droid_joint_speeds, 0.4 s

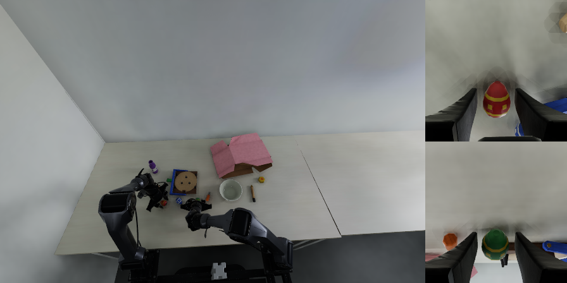R joints 73 129 -76 -58 44 -63, 278 68 17, 65 -2 -76, 4 100 0, 44. L joints 1 110 -54 -17 48 -49, 279 261 19, -12 -23 -97, 89 -45 0, 45. Camera -76 10 987, 64 -4 -77, -4 -100 2

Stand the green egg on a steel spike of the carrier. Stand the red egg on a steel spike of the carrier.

[0.00, 0.00, 0.00, 0.00, 0.00, 0.00, 0.72, 0.01, 0.01, -0.02, 0.00, 0.03, -0.02, 0.72]
